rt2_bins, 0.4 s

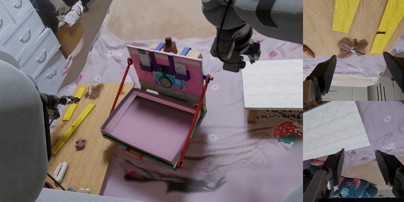R 582 -260 359, 48 -17 -86, 34 94 0, 48. L 606 473 140, 67 -4 -74, -2 100 -7, 66. Camera 1 -193 860, 61 29 -74, 19 -96 -22

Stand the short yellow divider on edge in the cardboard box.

0 128 128 128 128 128 128 132 127 151 112 134 123 121 87
